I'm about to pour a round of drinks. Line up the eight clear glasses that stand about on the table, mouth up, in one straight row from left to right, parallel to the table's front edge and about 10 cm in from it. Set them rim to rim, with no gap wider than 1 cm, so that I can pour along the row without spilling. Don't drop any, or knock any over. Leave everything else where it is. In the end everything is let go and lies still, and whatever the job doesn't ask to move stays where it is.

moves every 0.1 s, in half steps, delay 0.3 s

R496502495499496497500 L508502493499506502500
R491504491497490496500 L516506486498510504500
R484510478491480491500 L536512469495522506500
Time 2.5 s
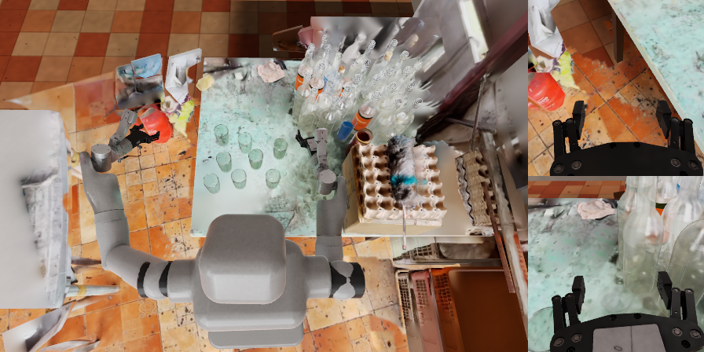C569 R552769402485526595599502515070e564765260 L393768401533558574591503458070e391741276

R478514469488472487500 L553520453493532510500
R469514460487462482500 L569524439491542513500
R464518452484456478500 L582528427488550514500
R463518450483452476500 L586528423487554516500
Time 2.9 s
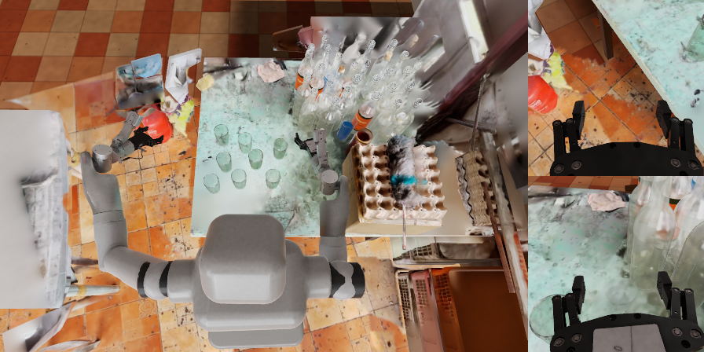C569 R549770398474532591596498528070e570764260 L400770396541562567584505445070e389740274

R463514450483452476500 L586528423489554517500
R465514451483452476500 L587526425489554517500e475462505
R465514451483452476500 L587526425489554517500e477458515
R466518451483452476500 L585530425489554517500
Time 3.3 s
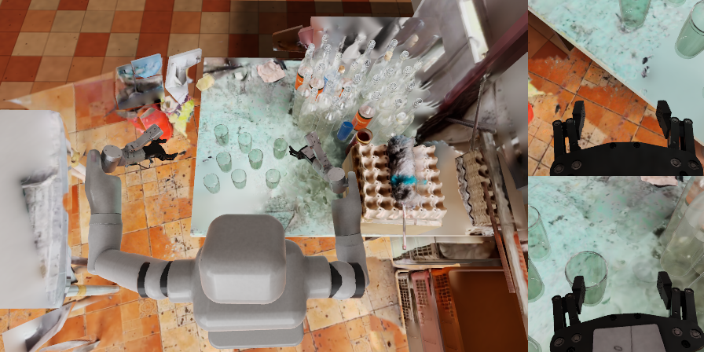C569 R540775388452548574580490559070e585758263 L418775380555571543557506418070e385735273

R466518451483452476500 L587534425489554517500
R468520452483452476500 L579534437491546513500
R465520453484452478500 L569530448493538510500e502482532
R465524455484454478500 L547522465495526506500e494474526
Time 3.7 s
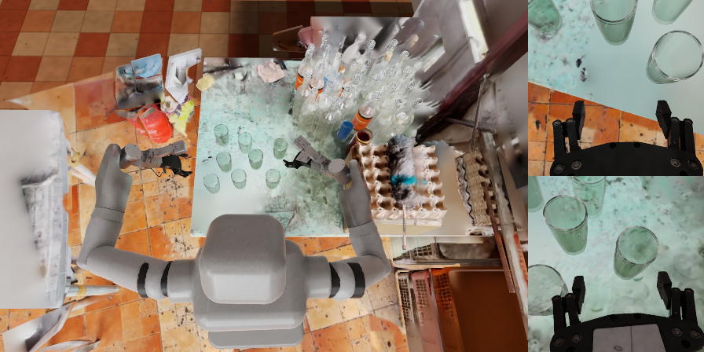C569 R531779375439567543549489587070e597748273 L437783363557581512517503402070e383730277

R465526455485454477500 L523514478497518505500
R470524462486460479500e502456566 L508504493499508502500
R472520468488466485500e500456561
R487516478493476487500 Le487472507
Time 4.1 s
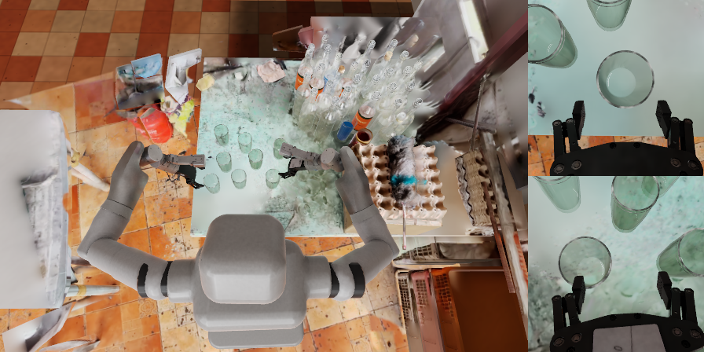C569 R523784365441579514517495599070e600740285 L446787356555584500500499400070e383728281

R493510487495484493500 Le485466508
R494506495497492496500 L493500501
R496502500e505488507
Re507488504
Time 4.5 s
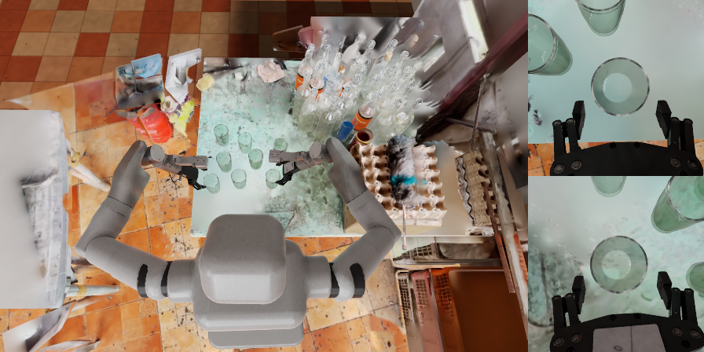C569 R521787360445584501501500600070e600735292 L446787356554584499500499400070e382726282

R504502502
R502500501
R502500501
hold
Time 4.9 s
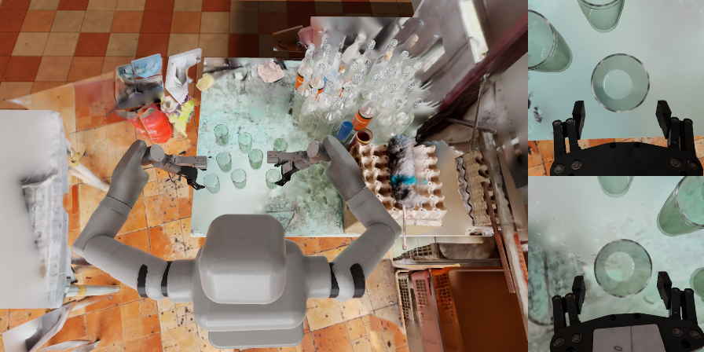C569 R520787360446584500500500600070e599734294 L446787356555584499500499400070e382725282

hold
hold
hold
hold
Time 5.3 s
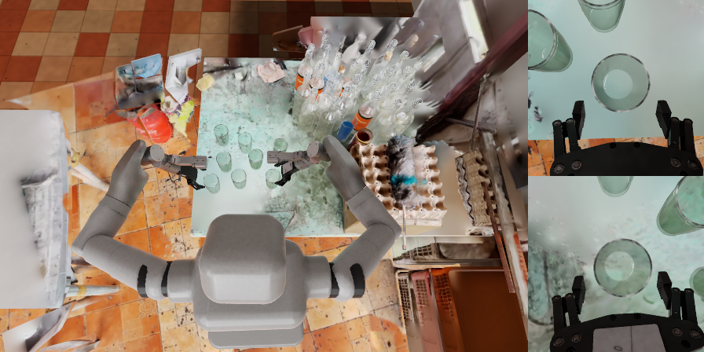C569 R520787360446584500500500600070e599734294 L446787356555584499500499400070e381724282

R501518503
R504536506
R487546503
R472548497e488502510
R470538494e492496512
R481526497
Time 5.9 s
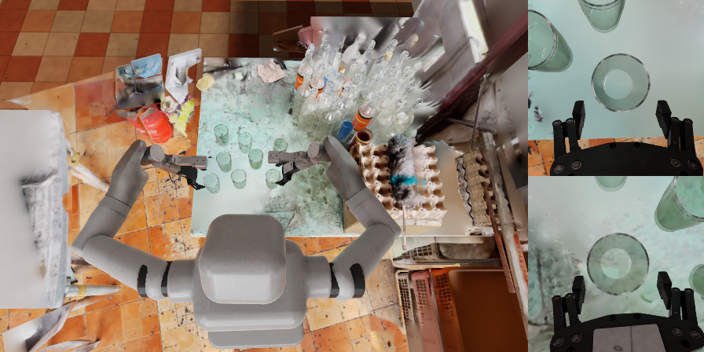C569 R521792362446584501501500600070e599734294 L446787356555584499500499400070e381724282

R488512501500500500483
R492504498501500503483
R496500498501500503488
R496498498500498500491e505486507
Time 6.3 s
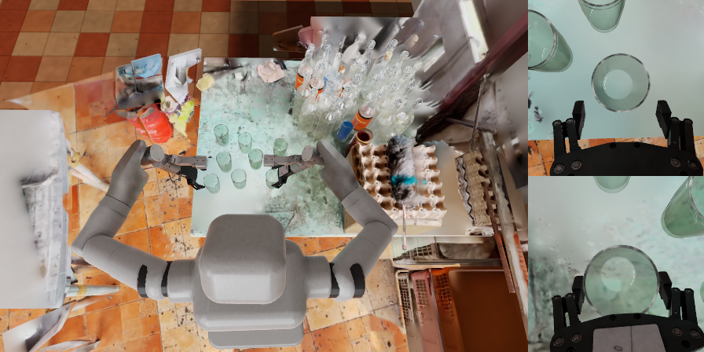C569 R517798362446584501501500600064e597734296 L446787356555584499500499400070e381724282

R498484495500498500491e512478508
R501472494501498498491
R494458468
R486450439
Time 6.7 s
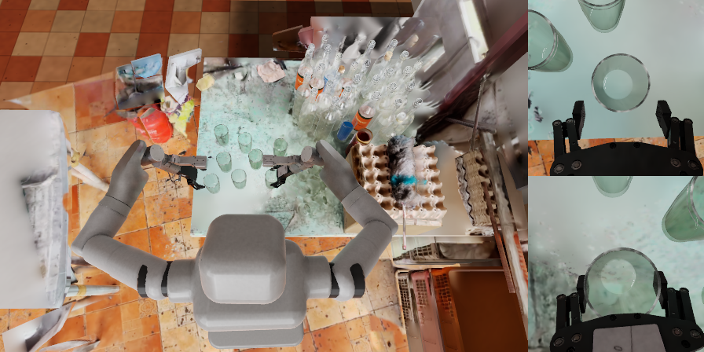C569 R516797361446584500501500600063e599733295 L446787356555584499500499400070e381724282

R480470407
R481492387
R479514382
R481522392
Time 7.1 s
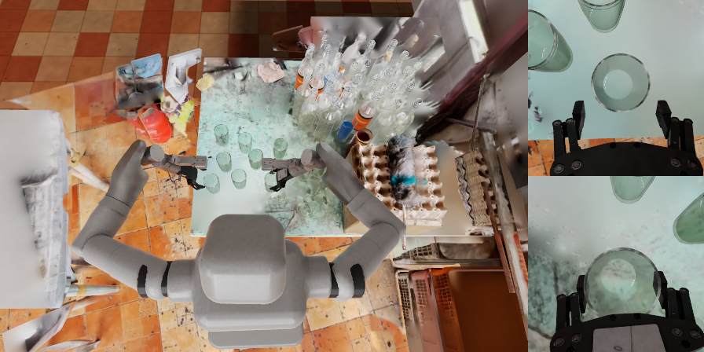C569 R514790348446584501501499600063e604731290 L446787356555584499500499400070e381724282

R485516423
R491506448
R496500478
R498500490
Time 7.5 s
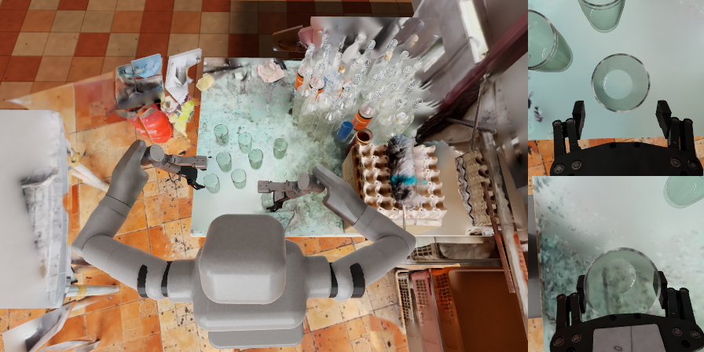C569 R511793331446584500500500600063e608732282 L446787356555584499500499400070e381724282

hold
hold
R497498501
R497498501
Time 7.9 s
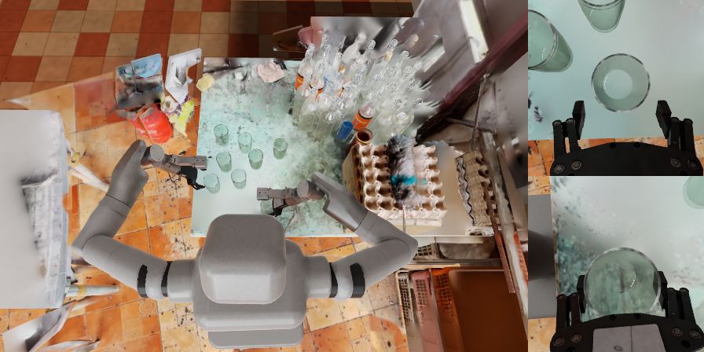C569 R511794328446584500500500600063e609732280 L446787356555584499500499400070e382724282

R497498501
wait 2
R495510502 L512516499
R489524504 L523532498
R492528503 L530546495
R496522498 L530550493e509506513
R498512499500500500514 L525540495e506498514
R499506497500500500507 L515528497
R499494497497500501506 L509514500499500502484
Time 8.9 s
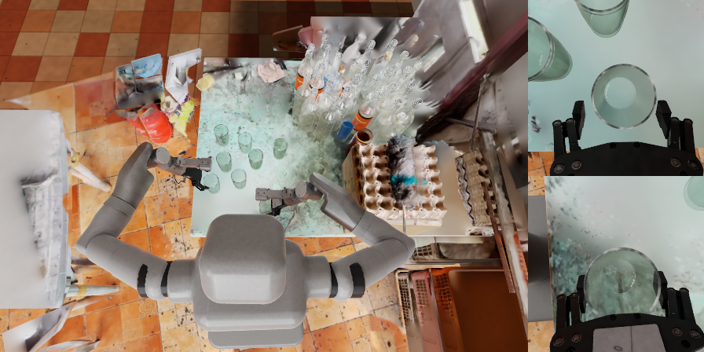C569 R510798329446584501500499600063e608734280 L452796356555584500500499400070e383726284

R499484497 L504506500499500502484
R500462500 L500500500500500500489
R502446501 L500498500500500500491e493484505
R502448523 L504486497500500500491e490478506
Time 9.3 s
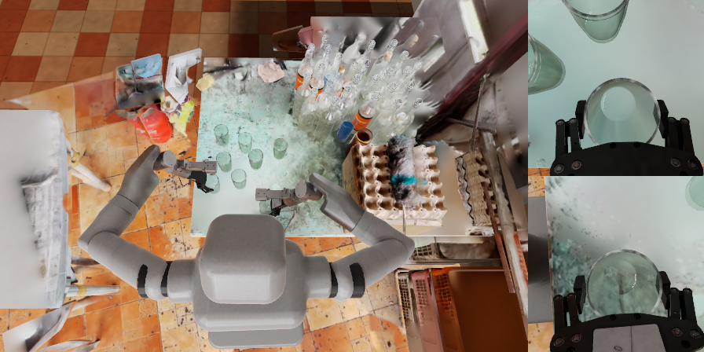C569 R509796328445583500500501600068e608733281 L453798355554584499500499400063e384726285

R499456542 L504472497502500501491
R494470582 L527458482
R489482611 L550452467
R488490631 L581468447
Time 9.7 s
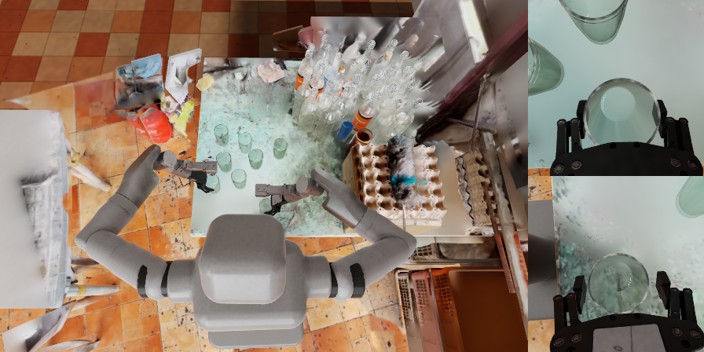C569 R509787332445584500500501600068e607732285 L454796355554584499500499400063e383724285

R485492636 L599488434
R486500639 L613500418
R485506636 L617504416
R489516615 L603514425
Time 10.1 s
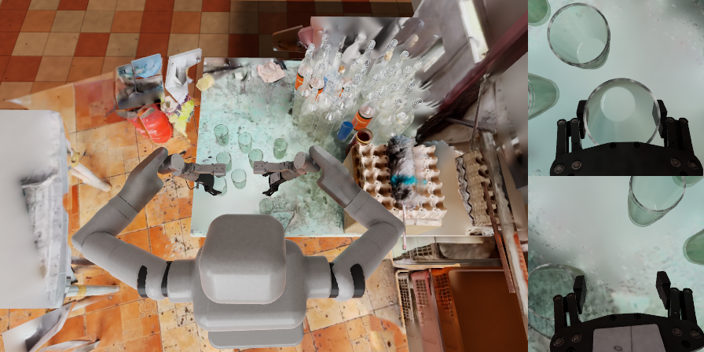C569 R506784359445583500500500600068e595730300 L470790345554584501502501400063e383725285

R490522598 L593522433
R494522564e454474542 L563518451
R496516538e472474528 L542508465
R503510520 L518502487
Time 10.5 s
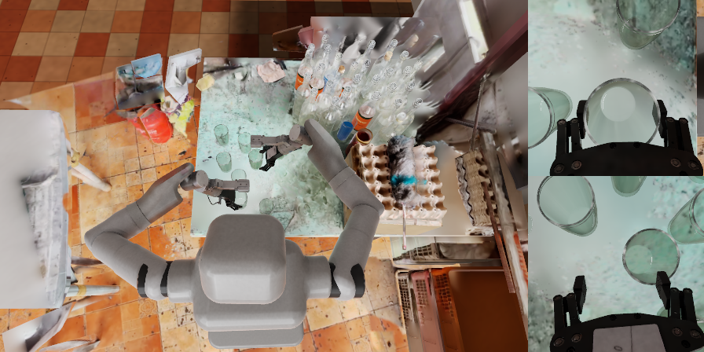C569 R504787380445583500500500600068e584728311 L487792333554584501501501400063e387730286

R504504506 L510500494
hold
hold
hold
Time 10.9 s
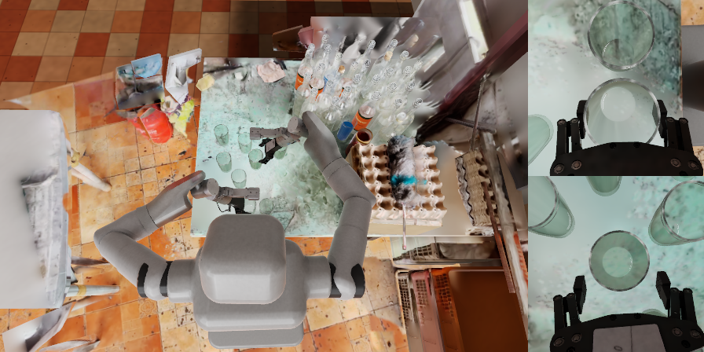C569 R504789385445583500501500600068e579725316 L493793328554584500500500400063e390734286

hold
L505514498
L510526498
L509526496
L504520497
L501510498498500499514
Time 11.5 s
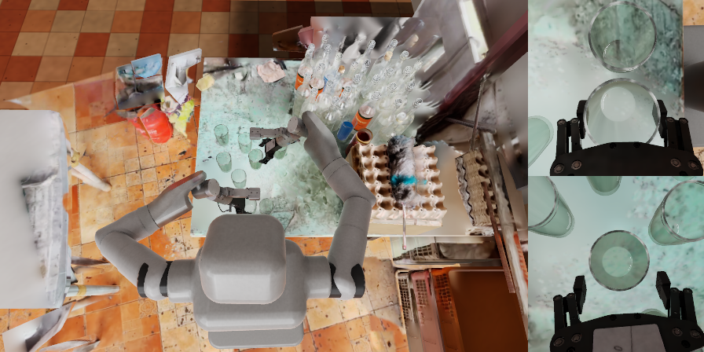C569 R504789385445584500500500600068e579725316 L494796329554584500500500400063e390735286

L501504498498500499507
L503490499500502500506
L500480500
L501460503
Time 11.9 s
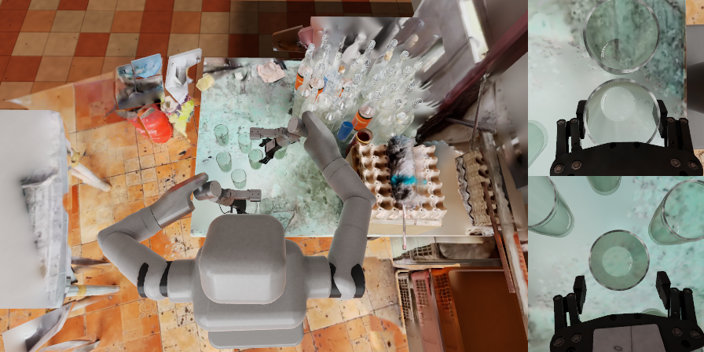C569 R504789385445584500500500600068e579725316 L494798328554584499500499400068e391736286

L499446502
L493446519
L485454533501500503500
L466468566501498507500
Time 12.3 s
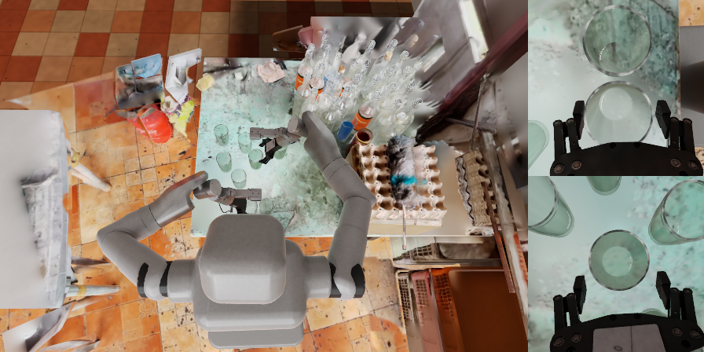C569 R504789385445584500500500600068e579725316 L494790328554584499499499400069e391734288

L456474592502498510500
L447486610504498511500
L447494612504500511500
L453512597502498510500
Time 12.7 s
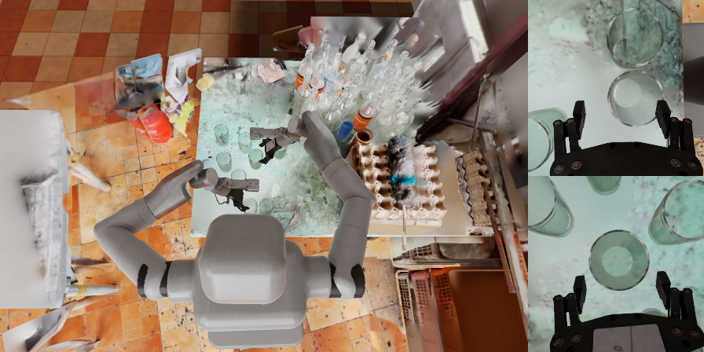C569 R504789385445584500500500600068e579725316 L487784341550586498499499400069e391729294

L462520579500498509500
L476522548499500506500
L486514531
L494508512e499484511
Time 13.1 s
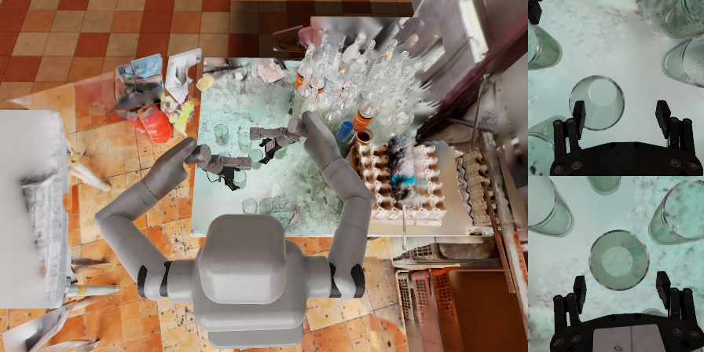C569 R504789385445584500500500600068e579725316 L479787358545589499500499400069e394724301

L495502504e496484507
L494498504
hold
hold
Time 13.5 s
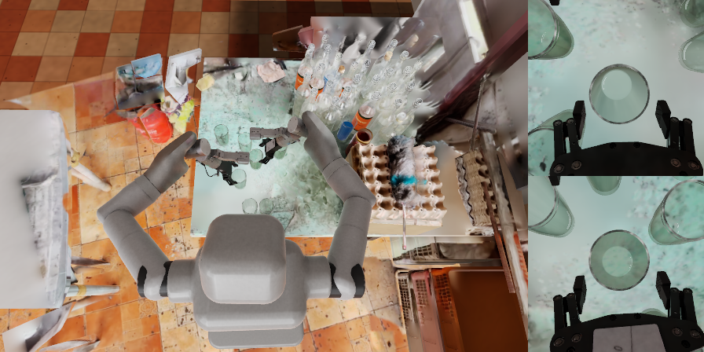C569 R504789385445584500500500600068e579725316 L478788361544590499499499400069e395723303

hold
R493510501 L500512500
R487520500 L504522497
R476534499 L513538496
R472546497 L522548496
R475540496 L521542495
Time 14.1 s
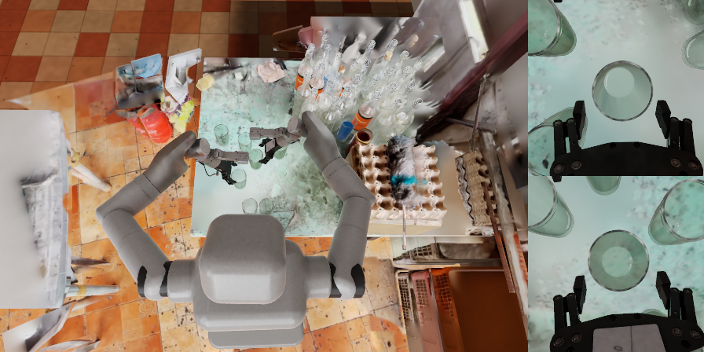C569 R502791385445584500501500600068e577726316 L478791361544590500500500400069e396724303

R481530497 L516530495
R491516500503500499485e495496504 L510516498500500500484
R496508500503500499485e503492504 L505508498500500500484
R502500501501500498489 L503502499500500500489e499490506
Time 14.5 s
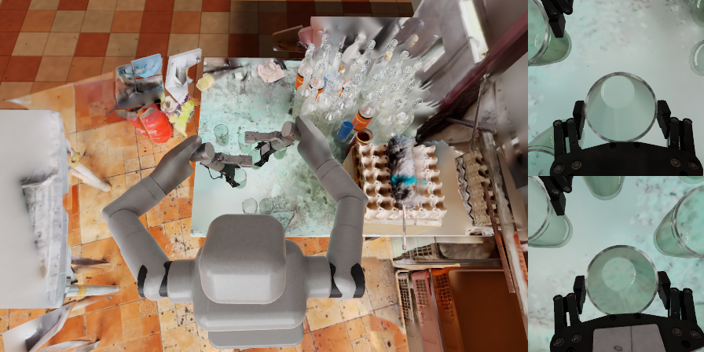C569 R498798385445584500501501600066e573727317 L481798361544590500500500400067e398726304

R503496504500500500491 L501500498500500500491e499488506
R504486502500500500491 L496488494499500502491
R504476500500500500491 L497474492499500502491
R518460482 L494458468
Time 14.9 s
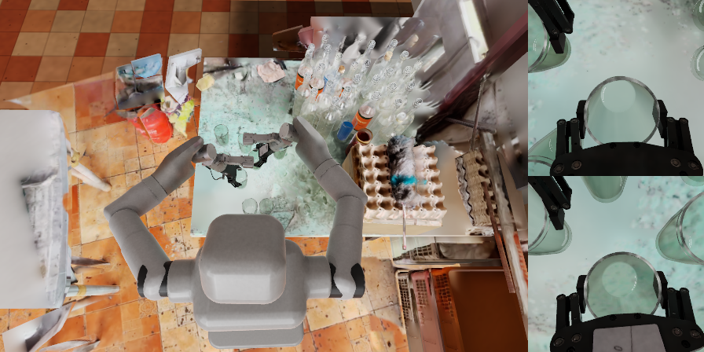C569 R498798384445584500500500600063e574726317 L482798361544590500500500400064e398726304

R534450468 L490448445
R555464445 L480468411
R568484429 L473492390
R578498412e605490430 L474516384
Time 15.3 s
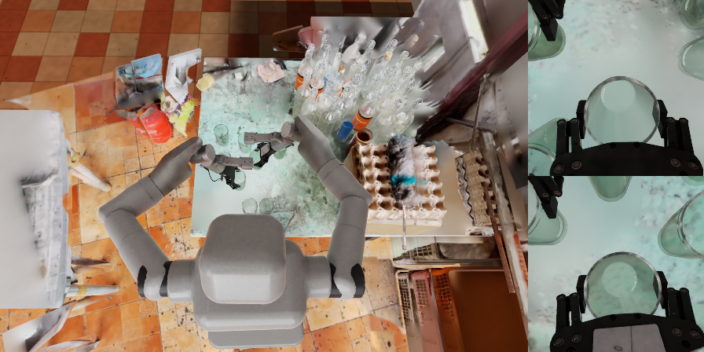C569 R501792381446584500500501600063e581725314 L480791355543590499500499400064e393723300

R580498404e603484420 L482524394
R577502393 L492518422
R570502390 L499508448
R554504389 L503500477
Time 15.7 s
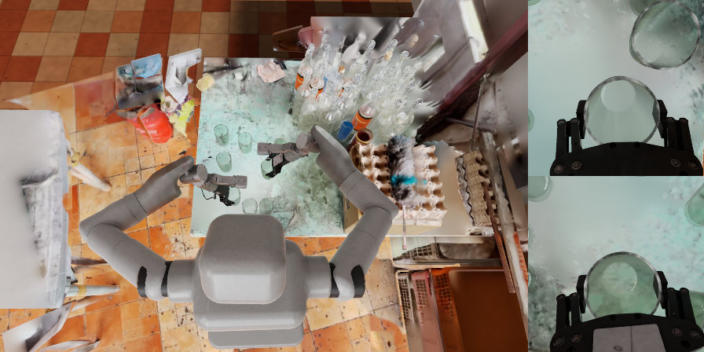C569 R517790362445584500500500600063e601723300 L475793333543590500500500400064e384722289

R545510390 L502500487
R524516400 L502498496
R515520413
R505512437
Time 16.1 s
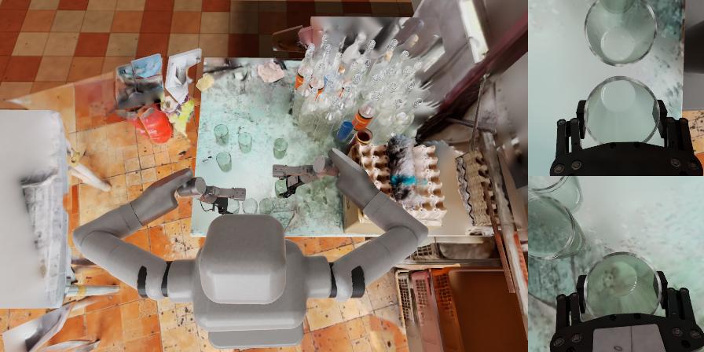C569 R527791342445584500501500600063e613719286 L475794328543590500499500400064e381722285

R502508456 L504498497
R499500484
R501500494
hold
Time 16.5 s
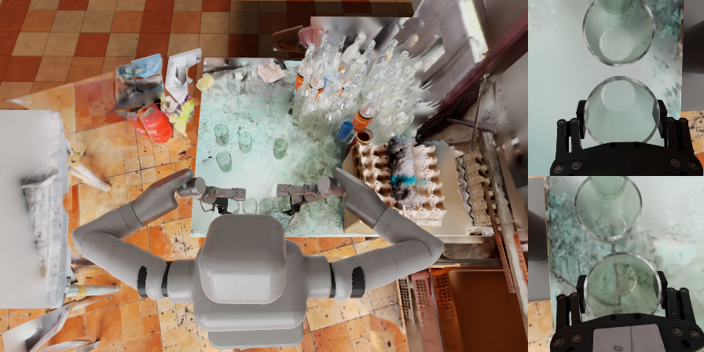C569 R528794329446584500500500600063e618715277 L475793328543590499500499400064e381721285

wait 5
R490512502 L503512499
R482526500 L507522499
R483528498 L506524496
R491524495 L504520497
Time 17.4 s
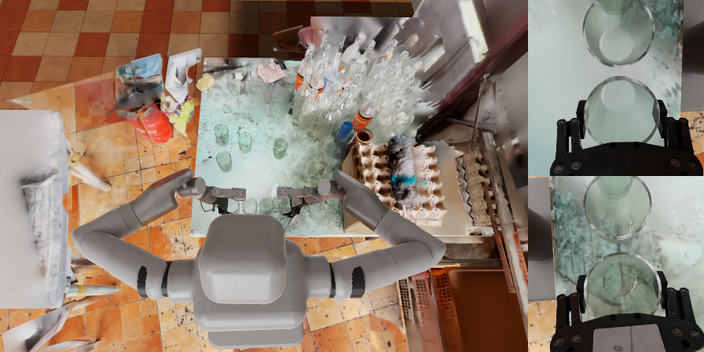C569 R528794329446584500501500600063e619716276 L475794328543590500500500400064e382722285

R498514499500500500514 L501514498500500500514
R498506499500500500507 L501508498500500500507
R500492500500500500505 L501494498498500499506
R500482500 L501482498
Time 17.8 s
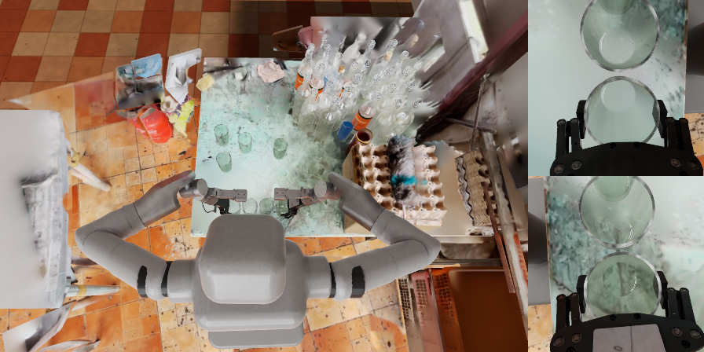C569 R526798329445584500500500600065e617718277 L476797328543590500500500400066e382723285

R502462501 L500462500
R502448501 L499446502
R494448521501504498500 L494448521503498499500
R485458537501508498500 L486456540504496497500
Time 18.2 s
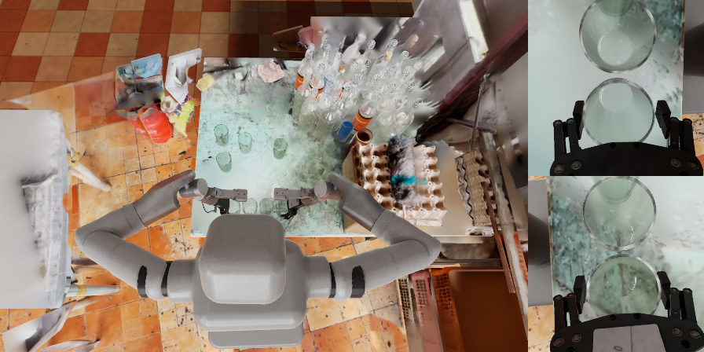C569 R526793328445584500500501600068e618717278 L476792327544590498500498400069e382722286

R464472571502512501500 L474472577502492496500
R453484597502518501500 L467484604501490494500
R442488614502522501500 L459490625502488492500
R438488621502522501500 L457492629502486492500
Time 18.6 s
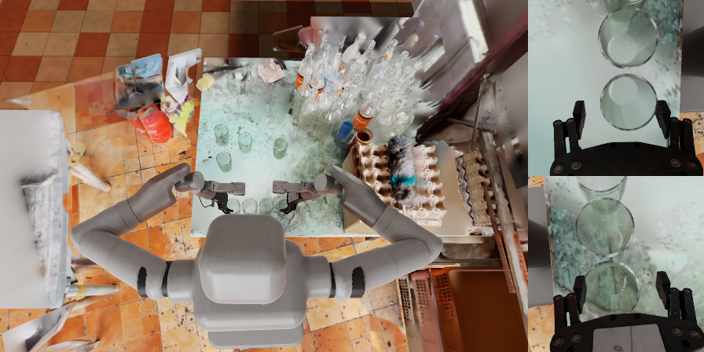C569 R523787336446584503506500600068e615718282 L474785335545589500502499400069e382719287

R437490625502522501500 L458502631501486494500
R437490625500524500500e415536575 L460510628502488492500
R438494621499524502500e408530570 L464518610501488494500
R435498619499522502500 L469524592500490496500
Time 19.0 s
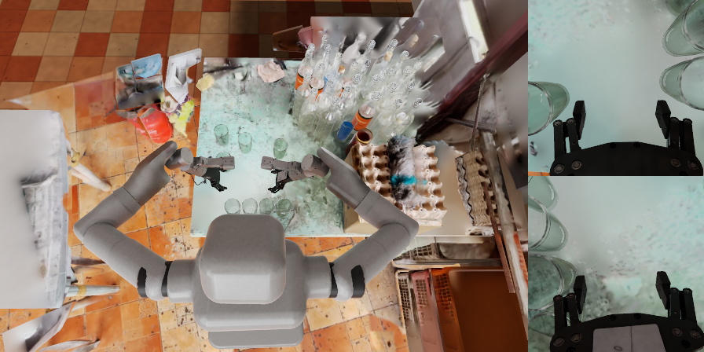C569 R511785362448584514524500597068e601726298 L465784363551586505511500401069e386719294

R441508620500524500500 L481520560500494496500
R439510619500524500500 L486518536
R447516599500520500500 L495510515
R455516585500516500500 L499504506
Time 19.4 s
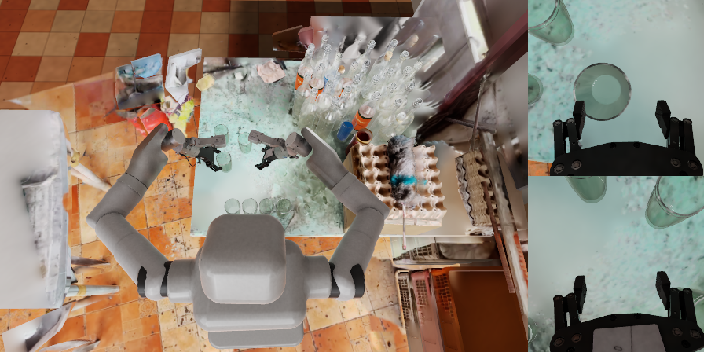C569 R499786387450584522540500591068e583729311 L460788379554584509516500401069e391721301

R471514557500512500500
R481508537500508500500
R491504518
R496500507 Le496490503
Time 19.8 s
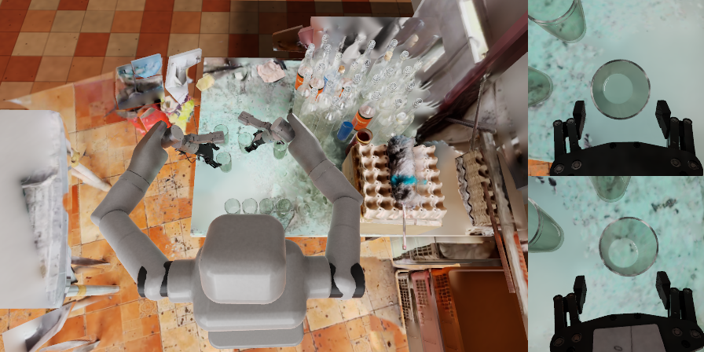C569 R492789401452584527549500587068e569728317 L460789380554584509517500401069e393721302

Le496490503
L496500500
hold
hold
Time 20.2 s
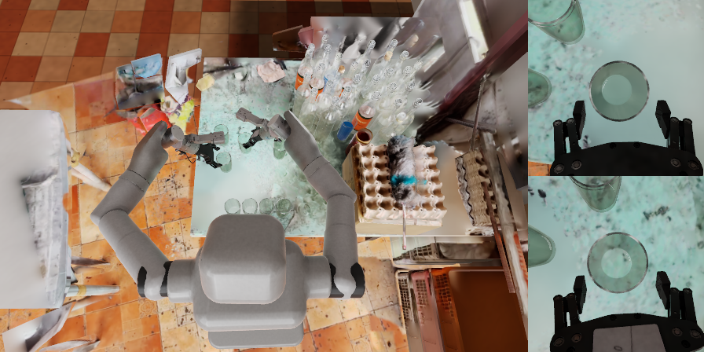C569 R491789403453584528551500586068e565728319 L460789380554584508516499401069e393720302

hold
hold
hold
hold
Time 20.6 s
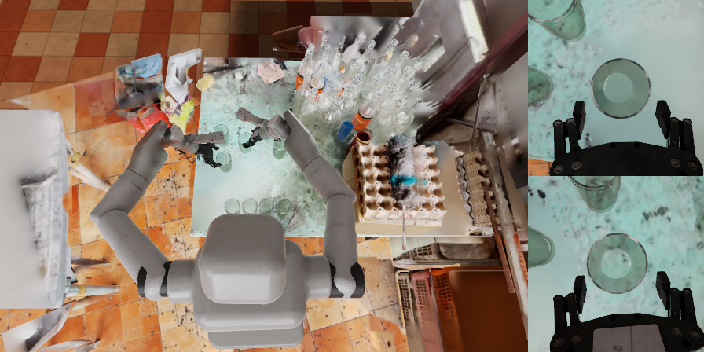C569 R491789403453584528551500586068e565728319 L460789380554584508517499401069e393720302

hold
R496510500 L505510503
R492520498 L510520503
R485534503 L521536502
R478546509 L527546500
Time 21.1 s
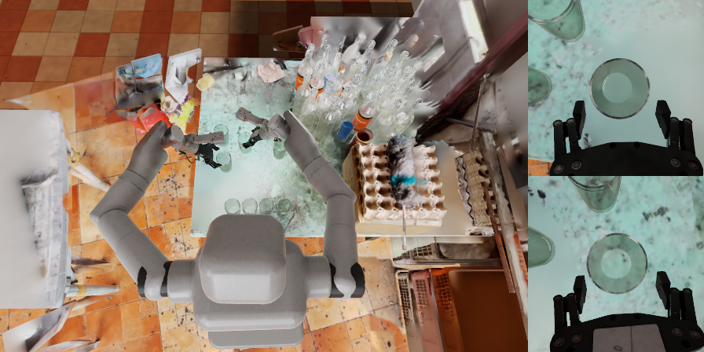C569 R490790403453584528551500586068e563728319 L460790381554584509517500401069e394721303

R480542508 L525540499
R486530506 L519530498
R495518504501500498485 L510518498500498500484
R497508501501500498485 L504510497500500500484
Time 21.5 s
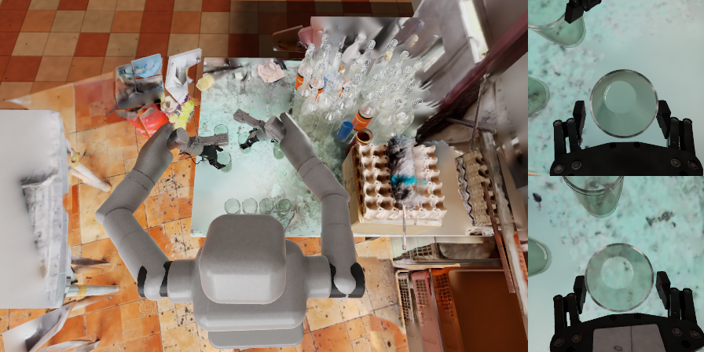C569 R486797405452583528551500586068e559728319 L464796381554584509517500401069e396723304

R500500500500500500489 L501504498497500501489
R500498500500500500491 L501500498497500501491
R504486497500500500491 L500490496500500500491
R505476496500500500491 L499480493500500500491
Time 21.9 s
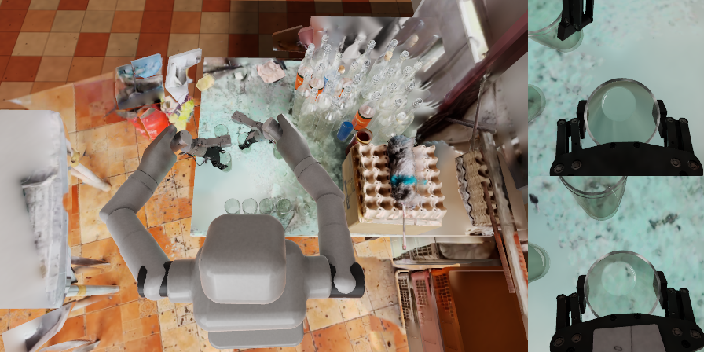C569 R486798405453584528550500586063e556728319 L465798381554584509517500401063e397724304

R523460478500496500490 L496462473500502500490
R540450462 L494450454500506500490
R568468441500492500490 L484464425501508498490
R585490422500488500490 L480482402501510498490
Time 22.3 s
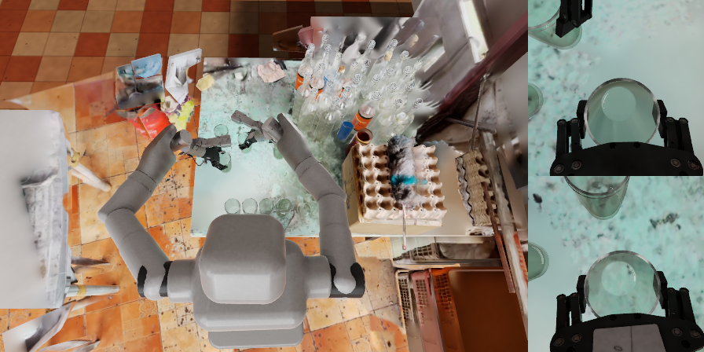C569 R488792402453584527549500587063e565729317 L465793377553584508516499401063e393722301

R602504410500488500490 L474500379499510502490
R605504408500488500490 L475502373499512502490
R607502409500486500490 L479506373498512499490
R608500411500486500490 L484510377498512499490
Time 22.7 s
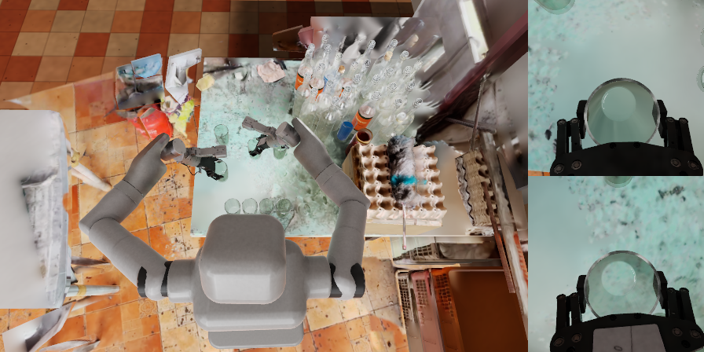C569 R502789389451584524543500590063e582730310 L461789361554584506510500401063e384718291

R607502409500488500490 L490518392498510499490
R604502405498488499490 L496522406498508499490
R599502398498488499490 L500516435
R594500395501488498490 L502508456499504502490
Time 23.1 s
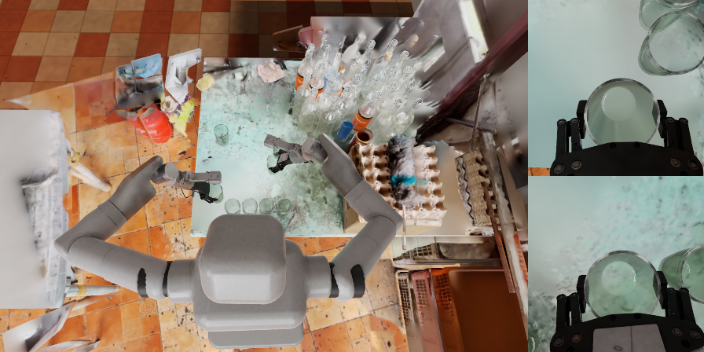C569 R525789369448583518533500594063e605725292 L458792336554584501502500400063e375713277

R580506386499488497490 L503502481
R567510381498488499490 L502502492
R542518391498490499490
R526526401498492499490
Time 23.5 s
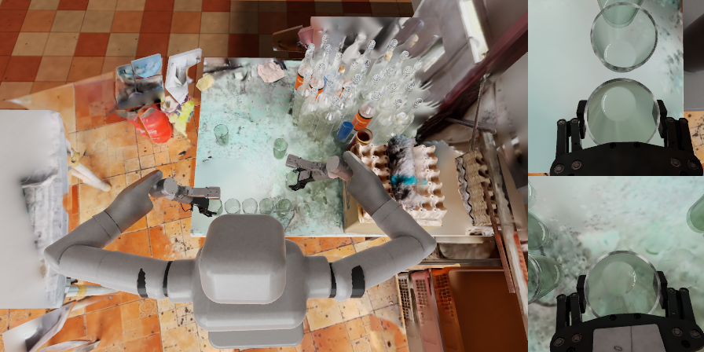C569 R542790347447583514524499597063e618715275 L458793328554584500500500400063e373710272

R504520426497494501490
R501512449496496498490
R497502479
R500500491
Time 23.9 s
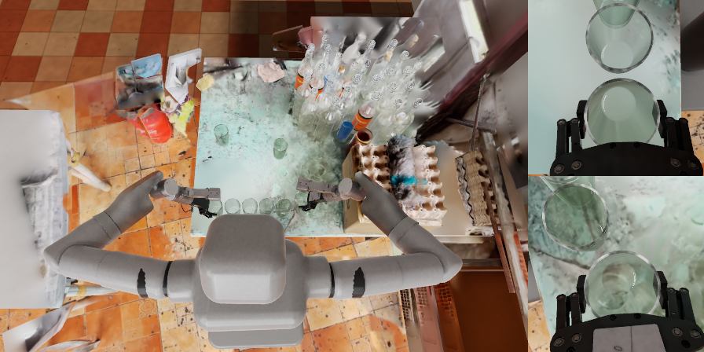C569 R546793331446584510519500598063e623707265 L458793328554584500500500400063e373710272

hold
hold
R492514498 L504510500
R484526496 L507522499
